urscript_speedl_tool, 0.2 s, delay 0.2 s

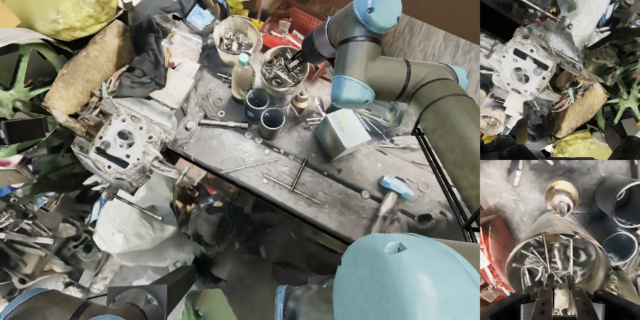R 161 636 465, -28 91 31, -76 -1 -65, 16. L -329 389 163, -2 87 49, -100 1 -6, 87. Camera 815, 3 96 28, 100 -3 0

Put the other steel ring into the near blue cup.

speedl(in_tool([0.025, 0.243, 0.043, 0.33, 0.21, 0.87]), a=5) # right
rq_move(153) # right
speedl(in_tool([0.000, 0.000, 0.000, 0.00, 0.00, 0.00]), a=5) # left
rq_move(0) # left
